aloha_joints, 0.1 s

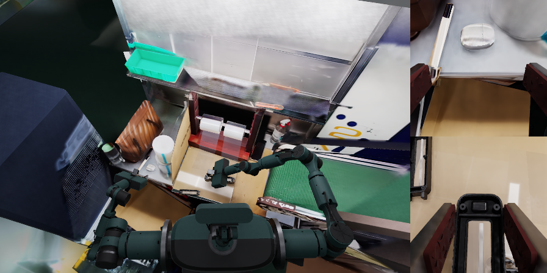R joints -13 90 131 73 -7 0 -85, 408 45 76, 11 63 -77, 99 -17 1, 31. L joints -75 -66 98 -138 -19 77 -6, 418 434 98, 61 -21 -76, -34 -94 -1, 66. Camera -121 33 1369, 53 2 -85, -1 -100 -3
[-1.314, -1.152, 1.714, -2.416, -0.335, 1.350, -0.098, 0.76, -0.232, 1.574, 2.292, 1.275, -0.114, 0.003, -1.479, 0.36]

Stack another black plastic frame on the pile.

[-1.314, -1.152, 1.714, -2.416, -0.335, 1.350, -0.098, 0.76, -0.235, 1.430, 2.320, 1.341, -0.163, 0.032, -1.532, 0.00]
